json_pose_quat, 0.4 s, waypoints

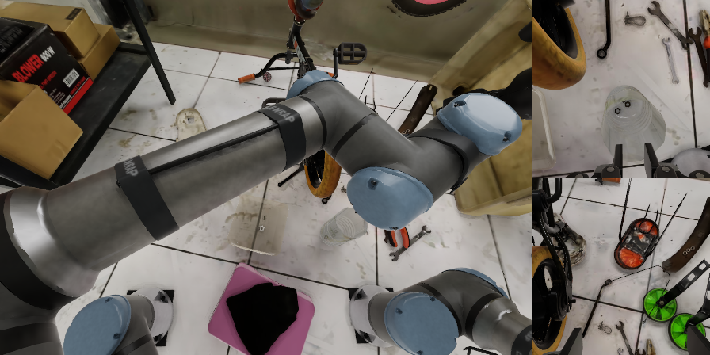R 373 -386 423, 48 2 -87, 1 -100 -2, 87. L 235 -241 248, 0 0 -100, -34 -94 0, 22. Camera 67 7 743, 45 -3 -89, -1 -100 3
{"right": {"position": [0.373, -0.386, 0.423], "rotation": [0.009, -0.968, -0.005, -0.250], "gripper": 0.087}, "left": {"position": [0.235, -0.241, 0.248], "rotation": [0.001, -0.985, 0.173, 0.001], "gripper": 0.022}}

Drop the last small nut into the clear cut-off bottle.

{"done": true}
